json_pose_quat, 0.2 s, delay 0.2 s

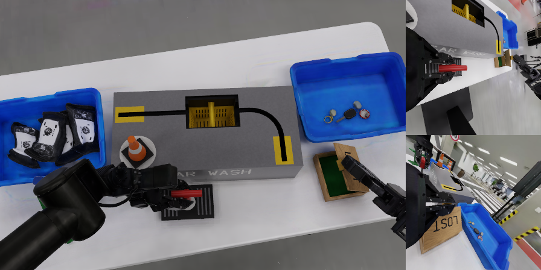R 391 -326 135, 84 39 -37, -1 -68 -73, 4. L 379 72 100, -7 -64 -77, -99 14 -3, 21. Camera 139 71 1118, 36 -6 -93, -16 -99 0
{"right": {"position": [0.391, -0.326, 0.135], "rotation": [0.349, -0.804, 0.194, -0.439], "gripper": 0.004}, "left": {"position": [0.379, 0.072, 0.100], "rotation": [0.248, 0.611, -0.714, 0.233], "gripper": 0.021}}

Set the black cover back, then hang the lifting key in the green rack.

{"right": {"position": [0.393, -0.360, 0.149], "rotation": [0.459, -0.744, 0.256, -0.411], "gripper": 0.000}, "left": {"rotation": [0.248, 0.612, -0.714, 0.232], "gripper": 0.000}}
